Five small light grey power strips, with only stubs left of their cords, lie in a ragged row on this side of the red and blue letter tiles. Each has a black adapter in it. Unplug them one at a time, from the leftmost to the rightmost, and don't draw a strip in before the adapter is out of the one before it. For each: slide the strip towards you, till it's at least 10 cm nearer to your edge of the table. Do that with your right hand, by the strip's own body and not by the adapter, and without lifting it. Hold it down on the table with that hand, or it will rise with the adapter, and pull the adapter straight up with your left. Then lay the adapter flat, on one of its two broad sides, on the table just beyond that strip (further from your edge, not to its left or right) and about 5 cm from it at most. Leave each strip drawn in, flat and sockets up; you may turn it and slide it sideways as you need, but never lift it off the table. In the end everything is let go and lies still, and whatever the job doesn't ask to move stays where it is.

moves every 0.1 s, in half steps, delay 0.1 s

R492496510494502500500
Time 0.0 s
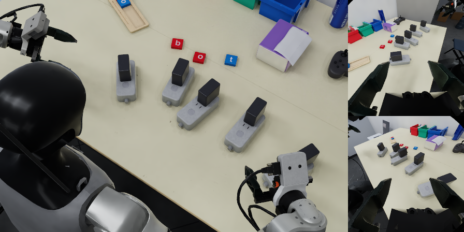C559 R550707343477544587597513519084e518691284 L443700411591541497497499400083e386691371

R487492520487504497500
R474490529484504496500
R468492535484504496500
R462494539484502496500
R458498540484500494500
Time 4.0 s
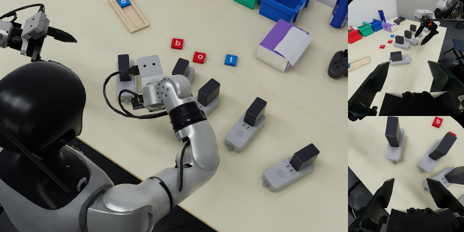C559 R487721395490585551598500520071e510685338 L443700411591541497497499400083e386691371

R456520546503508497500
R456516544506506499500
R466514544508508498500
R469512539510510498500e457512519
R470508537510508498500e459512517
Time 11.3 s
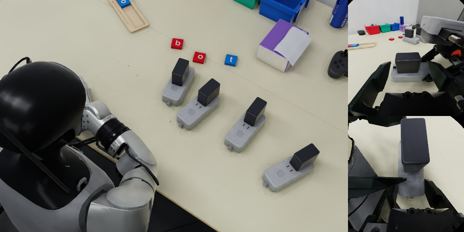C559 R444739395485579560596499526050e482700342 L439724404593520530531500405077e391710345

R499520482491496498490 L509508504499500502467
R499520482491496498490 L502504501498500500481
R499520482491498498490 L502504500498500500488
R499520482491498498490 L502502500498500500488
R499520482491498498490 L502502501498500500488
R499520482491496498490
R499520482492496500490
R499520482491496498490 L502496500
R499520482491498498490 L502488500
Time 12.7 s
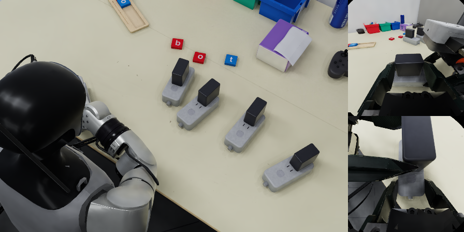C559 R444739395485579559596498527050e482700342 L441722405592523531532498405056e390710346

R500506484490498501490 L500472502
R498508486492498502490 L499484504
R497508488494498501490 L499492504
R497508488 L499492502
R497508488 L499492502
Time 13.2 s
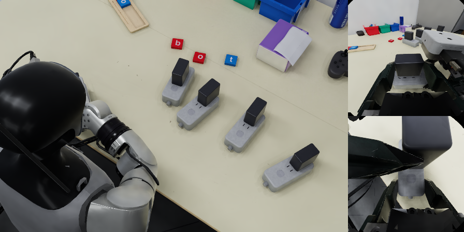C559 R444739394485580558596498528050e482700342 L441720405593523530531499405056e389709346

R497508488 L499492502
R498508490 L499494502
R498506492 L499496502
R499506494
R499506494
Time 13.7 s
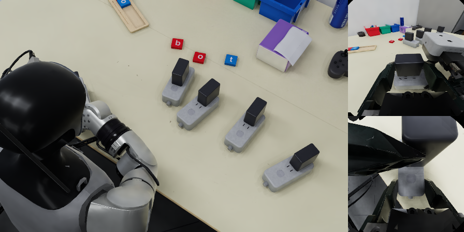C559 R444739394485580558596499528050e482700341 L441719405593522530531499405056e389709347

R499506494
R499506494
R500502498498500500522 L503490514498504507506
R500500502502500500522 L508480525496508516500
R500488508504502501514 L512478538493510522500
R501486506 L519474543493512522500
R498464509 L515494542489512528500
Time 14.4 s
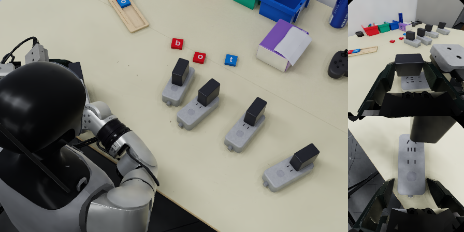C559 R444740392484582555596499529071e482700341 L443715410592531526526503404056e388705355

R496446509504502501500 L508508541485510531500
R505444511507508502500 L506516540487508530500
R516452513509512504500 L504522538489506530500
R534458520512518505500 L503530536491506529500
R547464521511524503500 L503534534493508529500
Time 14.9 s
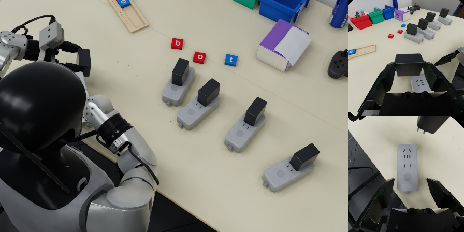C559 R448732394488581558597498523071e484699342 L447714420585552514516501401056e391697372

R555468523512526505500 L500542531493508529500
R560472524512526505500 L499544527495508528500
R565474527514528505500 L495554522497506528500
R563476527513526503500 L495558520499506527500
R567480528513528503500 L495562512497506521500
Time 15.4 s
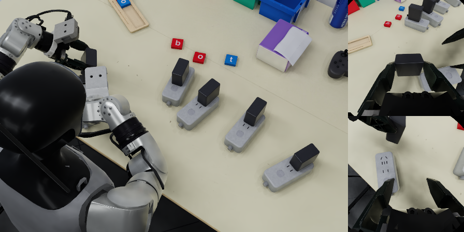C559 R460730396497578563600498507071e489701340 L449723425575565507509501400056e397694379

R571482529515528502500 L498564507498504517500
R574486531515528500494 L505556503499502511500
R574486531515528500494 L514542507501500506500
R576488530515528500493 L517540508501498506500
R578490532515528500500 L514546505500498508500
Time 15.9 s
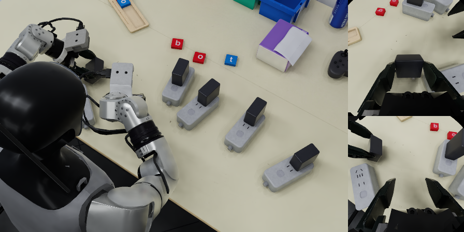C559 R477730400510574567599499486064e495702337 L452733426572569505505501400056e403696381

R578490532514528498500 L513546503498498509500
R578492532514528498500 L515548502498496509500
R580492531516528496500 L508532500496496509515
R582494531516528496500 L505514497496496509514
R577494528516528496500 L505492497497500505509
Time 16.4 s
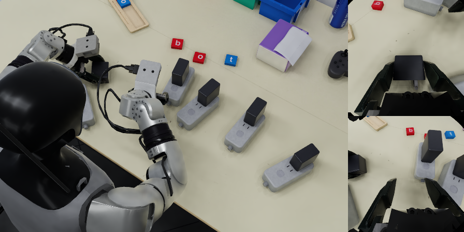C559 R491731404522570568595499470062e498701336 L456739426570571505507501400065e407697382

R573494527514526497500 L506480500
R549488523511518495500 L499466502
R529484517509510496500 L499454502
R514478515509504496500 L499458502
R508476515509502496500 L492468502500500498508
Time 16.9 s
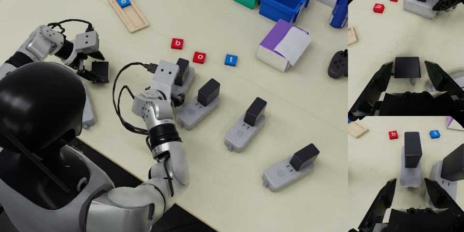C559 R500734406531568566591500458062e499701335 L455734426568573505506501400069e406696382

R509476512509502496500 L488474501500500498508
R509476512509502496500 L486476502
R505482511508502498500 L490478502
R504488507 L491480504
R503494503 L491480504
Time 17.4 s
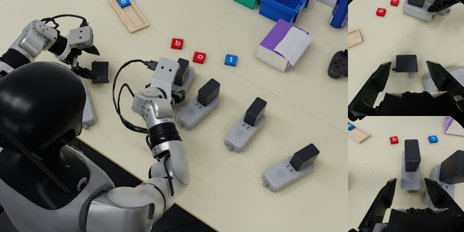C559 R501732407532565568591500458062e499701336 L453730426569572504506500400077e403694382

L490482502
L490482502
L495486503
L497490505
L501492504
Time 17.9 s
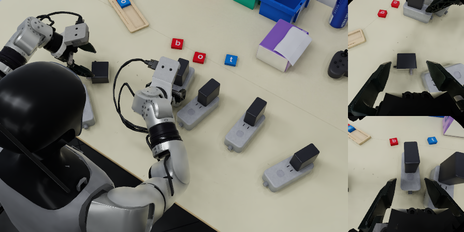C559 R501731408533565569590500457062e500700336 L451727426569572504506500400077e401693382

L499494504
L499494504
L499494504
L501494504
L501496504
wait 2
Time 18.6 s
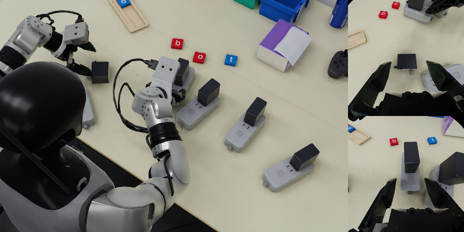C559 R501731408533565569590500457062e499700336 L451727426569572505506500400077e401693382

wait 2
R501516506 L499494494501498498500
R503534514 L498488486500496492500
R507548513 L501486479501496487500
R507550511 L505484478502498485500
R507534504497500497477 L504484476502498485500
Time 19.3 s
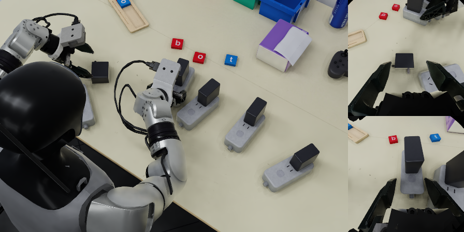C559 R502737410532565569590501457062e498700337 L450726423572569506509500400077e398695379

R504520501497500497477 L502484475502498485500
R500510500498498499488 L501484473502496485500
R501512496498500499489 L503484470502496485500
R486512487498494499489 L504484468502496483500
R471512476498490499490 L504486468502496483500
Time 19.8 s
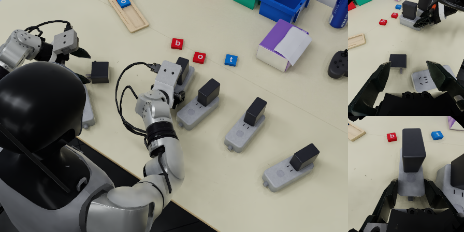C559 R502739411533564569590501457051e497701337 L449723418578562509511500401077e393697373

R453512469496484499490 L502486467502496483500
R449512463496482499490 L501488465502496483500
R444512461496480501490 L501488463504496483500
R440512458494478501490 L500488461504496483500
R439512454494478501490 L500488459503496481500
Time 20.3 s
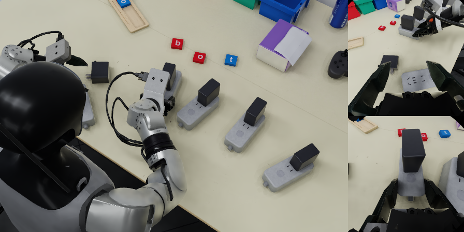C559 R493739405526563573595499468050e498705332 L448722409584552513515500401077e388702363

R434512453494476501490 L501488456503496481500
R433512447494472501490 L503490454503496481500
R430512444494470501490 L502490452505496480500
R427512440494468501490 L504494450505496478505
R424512437494466501490 L503494448505496478505
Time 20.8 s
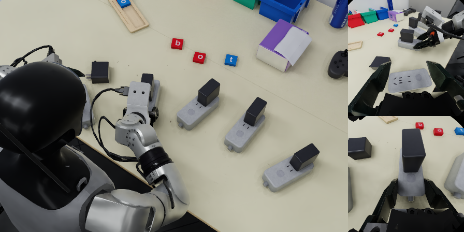C559 R482739397513563576599499484050e499708326 L448720401590541517519500402078e386705352

R446514452494474501490 L505494462504498484500
R446512452494474501490 L506496466503498487500
R445514448494474501490e493516473 L508500467503498487500
R441514445495474503490e491518473 L507504463501496487500
R459512461494482501490 L507504471500500494500
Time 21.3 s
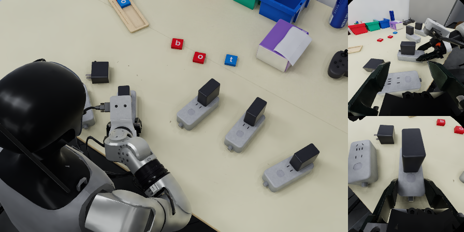C559 R471739388498564577600499503050e500711321 L448719394593529521522501403081e387708342

R467512467494484500490 L508504475500500494500
R469514469494486500490 L510506475499500494500
R467514467494486501490 L510508475498498492500
R472514470494488501490 L509508477499500494500
R477514473494490501490 L507506480499500494500
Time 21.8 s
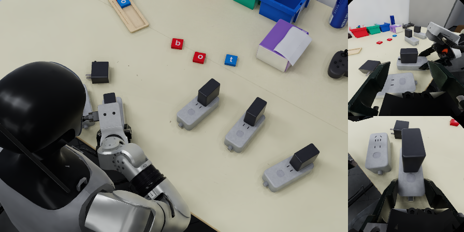C559 R464739383490564576599499514050e499712319 L450719390594523523524502403081e389709337

R479512474494492501490 L507508480
R482514478494494501490 L506508482
R488518478492496500490 L504508484
R492524477489496499490 L503504487
R492526477487498499490 L503504487
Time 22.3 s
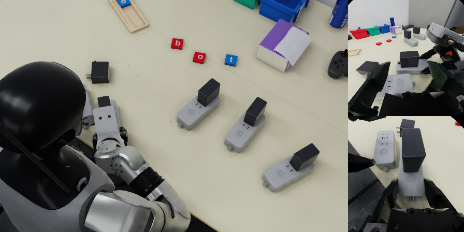C559 R463739381488564576599499517050e499712319 L450720389595522524524502403081e389709336

R492524477488498501490 L503504487
R493524479488496501490 L501504487
R495524479488496501490 L502502491
R495524481490496501490 L501502496
R495524481490498501490
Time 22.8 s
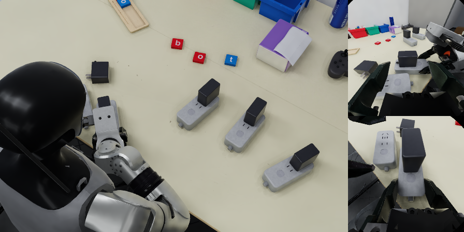C559 R462739381488564576599499517050e499712319 L451720388595522523523501403081e389709335

R493522481490496501490
R496522483489498499490
R495522481489496499490
R495522481489496499490 L516512504500500498500
R495522481489496499490 L529524509
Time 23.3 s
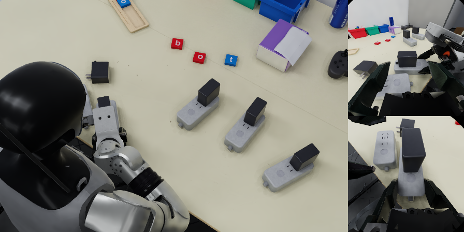C559 R462739381488564576599499516050e499712319 L451720387595522523523500403081e390709335

R495522481490496501490 L538528513
R496522483489496499490 L538526511
R496522483490496501490 L535518510498498500494
R496522483489496499490 L533514508498498500494
R496522483491496498490 L522510505499500502464
